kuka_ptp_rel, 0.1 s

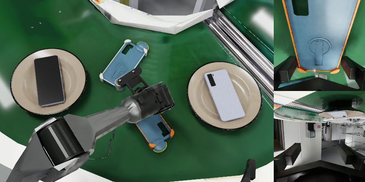R joints 1 0 1 -15 18 15, 180 -311 159, 98 -6 -21, 6 100 -2, 83. L joints -48 128 -95 21 64 -100, 349 29 22, 27 23 -93, -69 73 -2, 84. Camera 11 8 871, 41 3 -91, 14 -99 3

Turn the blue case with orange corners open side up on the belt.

L: PTP_REL {A1 0.01, A2 0.09, A3 -0.16, A4 -0.02, A5 0.06, A6 0.04}
